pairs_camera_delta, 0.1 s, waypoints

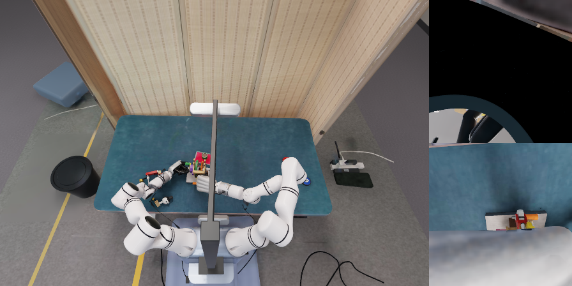R -45 223 1190, -1 38 93, -100 -8 3, 12, tips -22 99 115, -42 110 144, -35 73 84, -48 74 69, -61 80 56. L -141 162 1343, 97 -16 -19, 5 -61 79, 0, tips 21 96 103, 51 106 132, 44 73 82, 57 75 69, 70 80 55. Camera 1303, 1 -54 -84

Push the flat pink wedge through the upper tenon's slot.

R: position x=-7 y=-10 z=-5 rotation rx=+0.3 ry=+0.1 rz=-0.8 grip=-12 thumb thumb_x=+0 thumb_y=+0 thumb_z=+0 index index_x=+0 index_y=+0 index_z=+0 | L: position x=+0 y=+0 z=+0 rotation rx=+0.1 ry=-0.1 rz=-0.2 thumb thumb_x=+0 thumb_y=+0 thumb_z=+1 index index_x=+0 index_y=-1 index_z=-1
